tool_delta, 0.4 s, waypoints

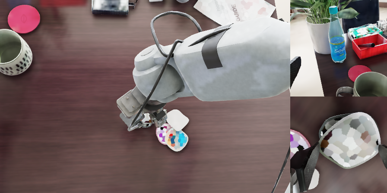R 68 847 170, 0 100 0, -66 0 75, 69. L -369 624 262, 21 24 95, 97 2 -22, 100. Camera 872, 8 97 24, 100 -8 0

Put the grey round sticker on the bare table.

R502500511500500498490
